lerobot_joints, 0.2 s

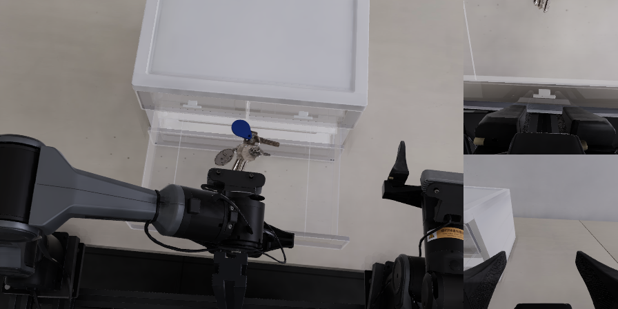R joints 7 0 1 -4 18 1, 180 -305 193, 97 -4 -25, -3 -100 6, 99. L joints -90 100 -66 7 61 -90, 43 -16 112, 10 2 -99, 0 -100 -3, 28. Camera -131 -27 978, 34 3 -94, 9 -100 0
{"right_j1.pos": 6.7, "right_j2.pos": 0.0, "right_j3.pos": 0.8, "right_j4.pos": -4.0, "right_j5.pos": 17.8, "right_j6.pos": 1.2, "right_grip.pos": 100, "left_j1.pos": -89.7, "left_j2.pos": 100.4, "left_j3.pos": -65.6, "left_j4.pos": 7.0, "left_j5.pos": 60.6, "left_j6.pos": -90.0, "left_grip.pos": 29}

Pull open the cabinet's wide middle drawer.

{"right_j1.pos": 6.7, "right_j2.pos": 0.0, "right_j3.pos": 0.8, "right_j4.pos": -4.0, "right_j5.pos": 17.8, "right_j6.pos": 1.2, "right_grip.pos": 100, "left_j1.pos": -90.6, "left_j2.pos": 100.9, "left_j3.pos": -65.5, "left_j4.pos": 2.2, "left_j5.pos": 61.5, "left_j6.pos": -87.9, "left_grip.pos": 20}
